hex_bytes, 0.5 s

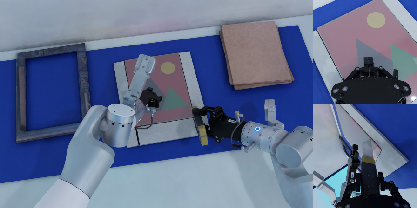R 113 938 443, -71 50 49, 19 81 -55, 34. L -19 989 552, 25 65 71, 94 -1 -33, 0. Camera 1013, 0 89 46, 100 0 0

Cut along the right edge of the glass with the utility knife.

7568B7740800800800FFF7FB800805800800800FFF
